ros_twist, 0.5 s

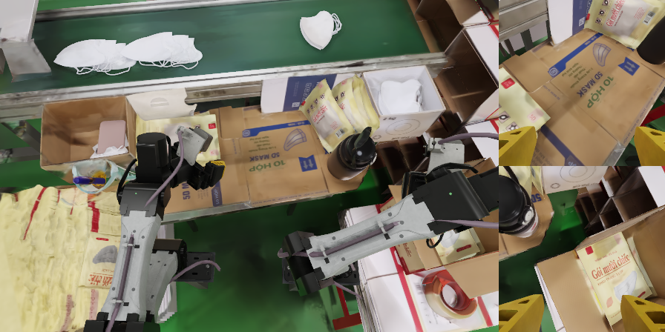R 131 -367 333, 53 -29 -79, -18 -96 23, 52. L 238 101 221, 61 -58 -55, -61 -78 14, 68. Camera -117 -5 967, 41 1 -91, 2 -100 0

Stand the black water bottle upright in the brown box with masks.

right_twist: {linear: {x: 0.000, y: 0.000, z: 0.000}, angular: {x: 0.00, y: 0.00, z: 0.00}}
right_gripper: {position: 0.052}
left_twist: {linear: {x: 0.006, y: -0.143, z: 0.007}, angular: {x: 0.01, y: -0.21, z: -0.32}}
left_gripper: {position: 0.094}
